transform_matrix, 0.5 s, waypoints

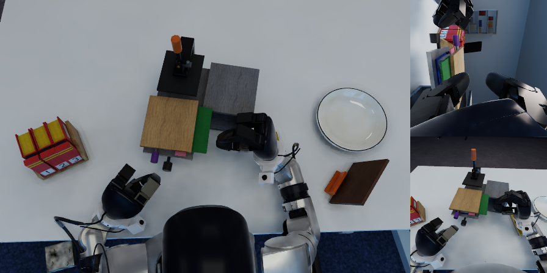R 248 -38 186, 9 100 0, -1 0 100, 21, tips -12 70 128, -13 99 126, -49 43 59. L 197 111 101, 77 -58 -28, -12 -56 82, 0, tips 3 79 121, 5 85 127, 46 40 57. Camera 1 0 849, 36 -1 -93, -2 -100 0
right matrix: -0.996 -0.005 0.091 0.248 0.091 -0.001 0.996 -0.038 -0.005 1.000 0.001 0.186; gripper: 0.021; thumb: -0.012 0.070 0.128; index: -0.013 0.099 0.126; middle: -0.049 0.043 0.059
left matrix: 0.630 -0.121 0.767 0.197 0.596 -0.559 -0.577 0.111 0.499 0.820 -0.280 0.101; gripper: 0.000; thumb: 0.003 0.079 0.121; index: 0.005 0.085 0.127; middle: 0.046 0.040 0.057

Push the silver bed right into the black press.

right gripper: 0.027
left matrix: 0.620 -0.140 0.772 0.194 0.578 -0.585 -0.570 0.092 0.531 0.799 -0.282 0.094
